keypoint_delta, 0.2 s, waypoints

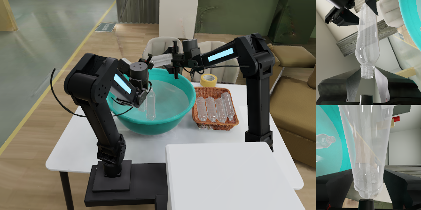R 38 483 967, -61 33 72, -7 -93 37, 49. L -55 442 845, 1 -4 100, -44 90 4, 25. Camera 847, 1 62 79, 100 -1 0

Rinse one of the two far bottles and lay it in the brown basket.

R499502500498462515504539485 L501501500486528501513472499
